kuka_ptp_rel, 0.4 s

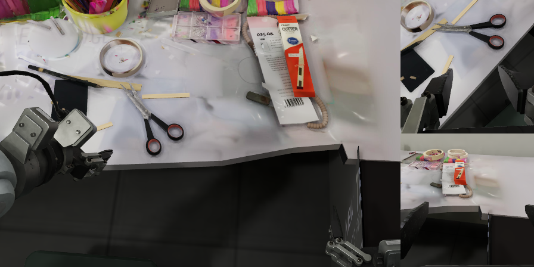R joints -102 77 35 126 11 -10 -5, 416 -218 146, 95 13 -28, 13 -99 1, 100. L joints 24 -22 29 -115 -66 41 -10, 501 210 109, 55 -27 -79, -59 -80 -14, 49. Camera 105 7 972, 44 4 -90, 8 -100 0

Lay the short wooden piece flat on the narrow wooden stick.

L: PTP_REL {A1 -40.25, A2 -13.83, A3 43.10, A4 14.34, A5 -6.80, A6 -0.06, A7 13.20}
L: GRIP(25.0)
